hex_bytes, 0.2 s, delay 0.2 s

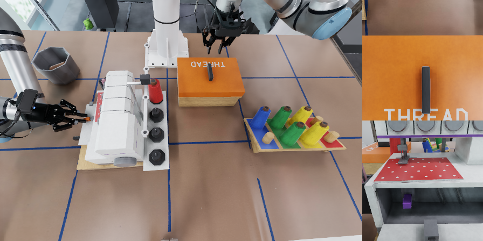R -377 581 269, 89 45 7, 8 0 -100, 24. L 167 459 548, 0 100 0, -100 0 -4, 45. Camera 705, 4 91 42, 100 -5 0

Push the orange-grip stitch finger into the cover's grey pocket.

8007FF7FB7F680080EFFF8008008008008008007C0
